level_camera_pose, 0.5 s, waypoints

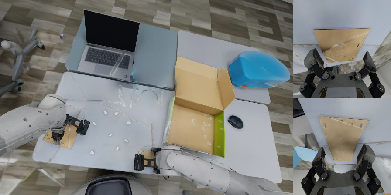R 206 846 -3, -1 100 0, 5 0 100, 102. L -252 839 127, -3 98 -17, -19 -18 -97, 126. Camera 852, 17 91 37, 98 -19 0
R552711249499600500505500600102 L437710282497598483481482403126

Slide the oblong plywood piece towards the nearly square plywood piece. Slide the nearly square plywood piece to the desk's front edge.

R552712249499600500505500600102 L437711282497598483483483403126
